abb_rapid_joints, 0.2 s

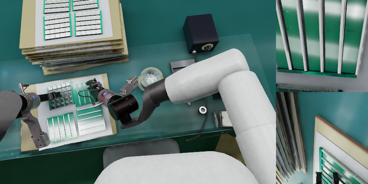R joints 77 0 -121 -87 -130 -37 24, 426 178 32, 58 51 -64, -70 -9 -71, 17. L joints -7 65 23 -105 66 -46 -45, 403 333 26, 36 -11 -93, -12 98 -17, 47. Camera 119 23 815, 31 -4 -95, -14 -99 0
T_ROB_R: MoveAbsJ [77.4,0.4,-120.7,-86.7,-129.7,-36.9,23.8], vmax, fine, tool0;
T_ROB_R: g_MoveTo 16.6;
T_ROB_L: MoveAbsJ [-6.7,65.5,22.7,-105.2,66.3,-46.3,-44.8], vmax, fine, tool0;
T_ROB_L: g_MoveTo 46.8;

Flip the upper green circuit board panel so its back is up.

T_ROB_R: MoveAbsJ [77.0,0.5,-121.2,-86.7,-129.4,-37.1,23.3], vmax, fine, tool0;
T_ROB_R: g_MoveTo 17.9;
T_ROB_L: MoveAbsJ [-6.9,65.0,22.8,-105.5,65.7,-46.2,-45.4], vmax, fine, tool0;
T_ROB_L: g_MoveTo 45.9;
